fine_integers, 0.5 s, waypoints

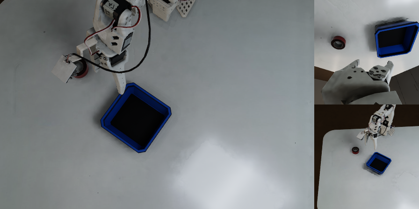R 182 -144 111, 35 -32 -88, 76 65 6, 59. Camera 350 -40 688, -18 -1 -98, 7 100 -3
18183,-14407,11138,11317,24158,-1967,5900

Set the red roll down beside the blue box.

13058,-21453,5846,18844,24264,-623,5879
